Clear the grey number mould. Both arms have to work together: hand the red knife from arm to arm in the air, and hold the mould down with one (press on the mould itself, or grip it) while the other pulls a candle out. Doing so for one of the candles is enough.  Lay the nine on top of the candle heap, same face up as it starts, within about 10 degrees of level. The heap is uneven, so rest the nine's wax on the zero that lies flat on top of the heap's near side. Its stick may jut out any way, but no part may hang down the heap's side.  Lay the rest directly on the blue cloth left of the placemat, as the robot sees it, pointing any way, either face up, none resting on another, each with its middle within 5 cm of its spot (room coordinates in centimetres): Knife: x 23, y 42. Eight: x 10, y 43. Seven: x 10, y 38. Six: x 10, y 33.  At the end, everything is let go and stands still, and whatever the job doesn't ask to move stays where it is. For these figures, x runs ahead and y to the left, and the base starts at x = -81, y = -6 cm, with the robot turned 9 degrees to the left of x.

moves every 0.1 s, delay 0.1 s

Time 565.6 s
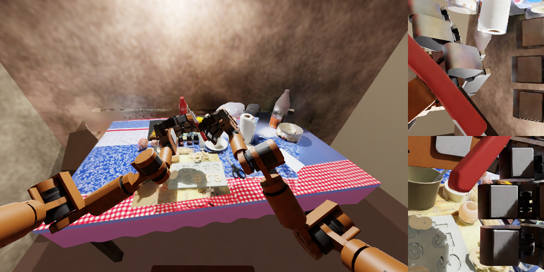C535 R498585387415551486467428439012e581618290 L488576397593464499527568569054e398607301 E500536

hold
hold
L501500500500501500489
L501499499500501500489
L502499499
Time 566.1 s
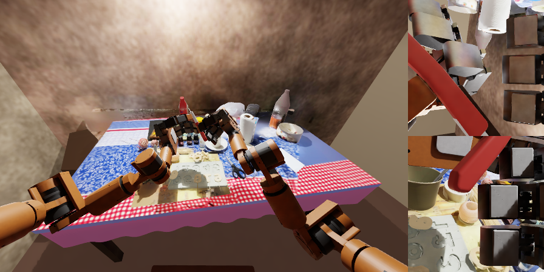C535 R498585387415551486467428439012e581618290 L488576397593464499527567569041e398607301 E500536

L502500499501501500500
L502500498
L502500498500502501500
L502499499
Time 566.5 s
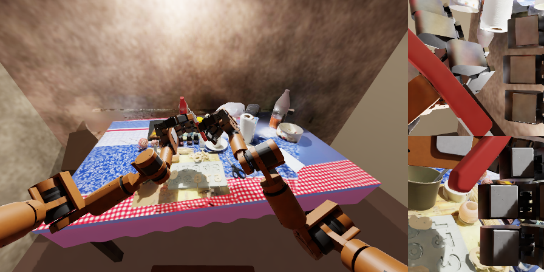C535 R498585387415551486467428439012e581618290 L489575397593464497528567569042e398607301 E500536

L502499499
L502499500500500499492
L502499501500500499492
L502499500500500500494
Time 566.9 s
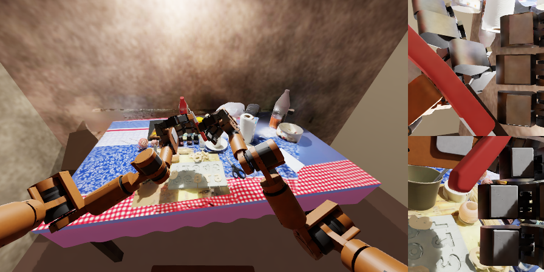C535 R498585387415551486467428439012e581618290 L489575396593464497528567569032e398607301 E500536

L501498500500500500492
L501499500500501500492
L501500500500501500491
hold
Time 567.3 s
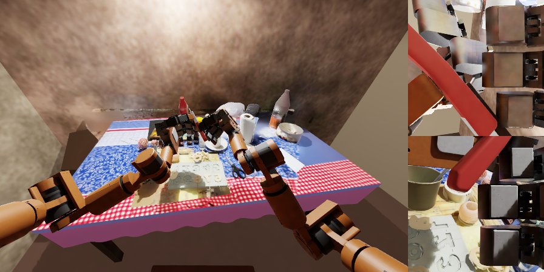C535 R498585387415551486467428439012e581618290 L490575396593464496529567569016e398607301 E500536

hold
hold
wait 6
R499499499501500500515
R499500499501499499515
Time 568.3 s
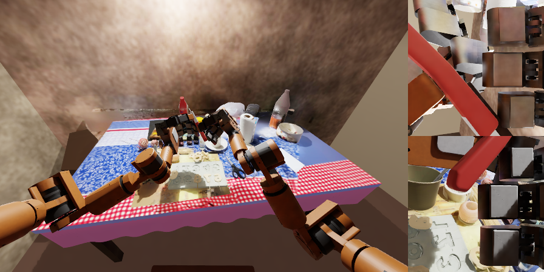C535 R498585387415551486467428439012e581618290 L490575396593464496529567569016e398607301 E500536

R499500499500499499511
R499500499500500500509
R501499501
R504498502e506497505
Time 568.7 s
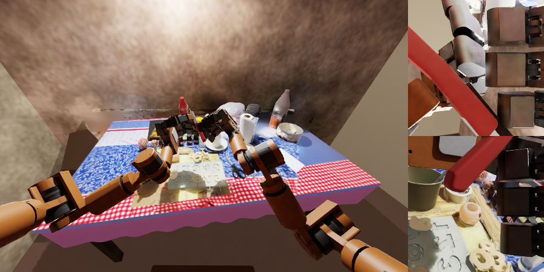C535 R498585387415551486468429438034e582618290 L490575397593464496528567569016e398607301 E500536

R504498501e506497505
R504498501
R507495501
R511493501
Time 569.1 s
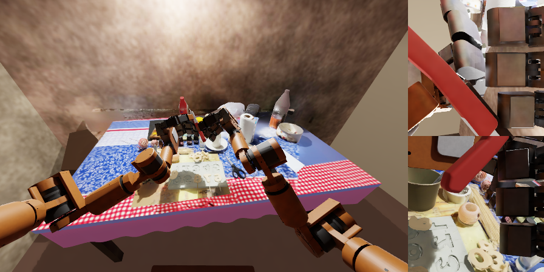C535 R499584387415551486468429438034e583618291 L490575397593464496528567569016e398607301 E500536

R508495501
R508495501500500500509
R511494501500500500509
R512493502
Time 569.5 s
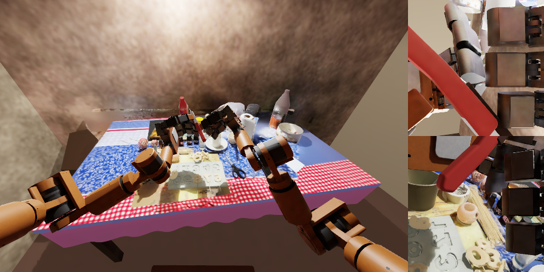C535 R503581387415550486468428438042e585617293 L490575397593464496528567569016e398607301 E500536

R509495502
R504497500
hold
hold
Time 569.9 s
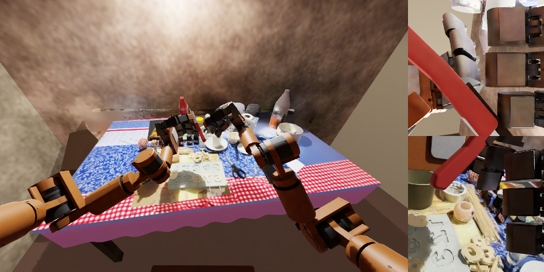C535 R506579388415550486468428438043e587617294 L490575397593464496528567569016e398607301 E500536

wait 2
R500502500e500500500
R499507499500498497500e503501500
R499513497499496494500e506501500
R500518496498495493500e509502500
R501524495498493491500e513503500
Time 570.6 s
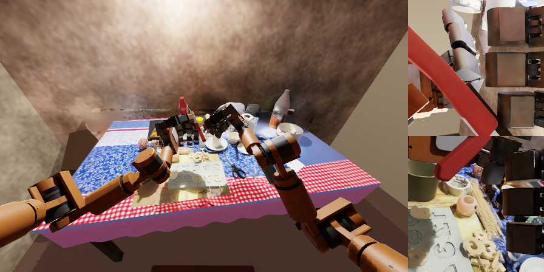C535 R506583387418555483466430437043e590617294 L490575397593464496528567569016e398607301 E500536

R502529492498492489500e517504499
R504531490498490488500e519504499
R507533489499489487500e521504498
R509534488500488487500e523504497
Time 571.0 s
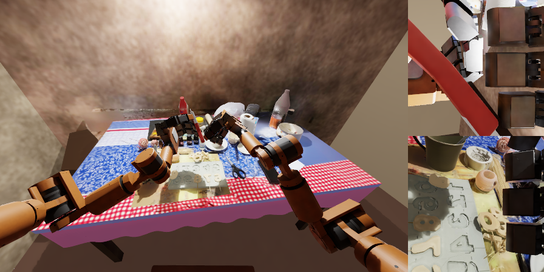C535 R507595384433568471462435434043e597619293 L490575397593464496528567569016e398607301 E500536

R512535487500487486500e525504496
R514533486500487487500e526503496
R517531486501487488500e527502495
R520529486502486488500e528502493
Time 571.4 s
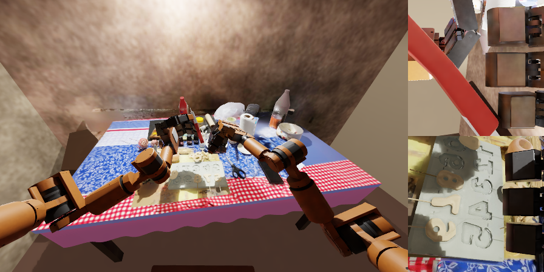C535 R513610378456581461463444426043e607620292 L490575397593464496528567569016e398607301 E500536

R523526487503487489500e529501493
R525522488504488490500e530501491
R526519489504488491500e529500491
R528515492505489493500e529499490
